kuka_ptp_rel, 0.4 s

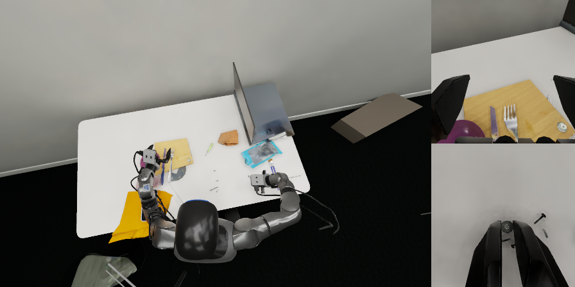R joints -47 -75 78 28 38 -34 55, 212 -224 28, 0 58 -81, 100 2 1, 11. L joints -26 31 24 -25 -18 64 -22, 362 215 167, 92 -23 -32, -23 -97 3, 82. Camera 67 -46 1056, 33 1 -94, -1 -100 -1

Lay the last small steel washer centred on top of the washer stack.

R: PTP_REL {A1 -3.52, A2 -3.56, A3 0.14, A4 -10.33, A5 0.41, A6 8.46, A7 -2.16}
R: GRIP(6.6)
